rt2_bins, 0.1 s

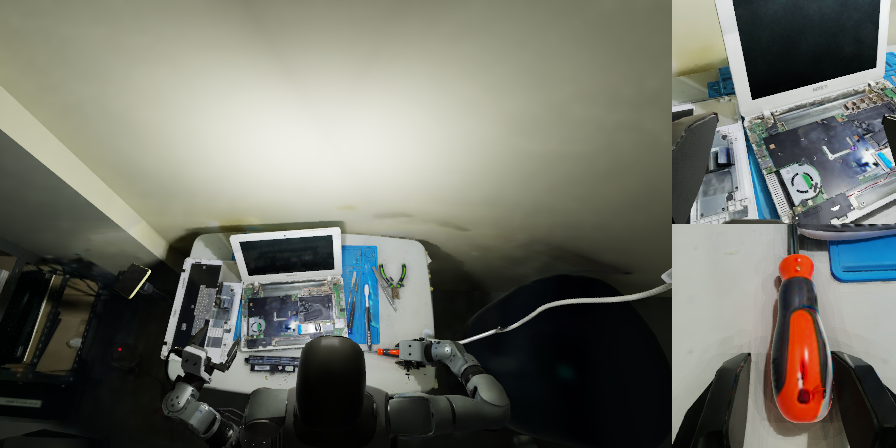R 151 -165 13, 3 67 -74, 100 -3 1, 38. L 153 291 208, 91 -31 -28, -31 -95 3, 82. Camera 13 -5 1187, 42 3 -91, 4 -100 -1

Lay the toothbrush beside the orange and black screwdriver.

0 129 128 129 128 128 128 136 128 128 128 128 128 128 0
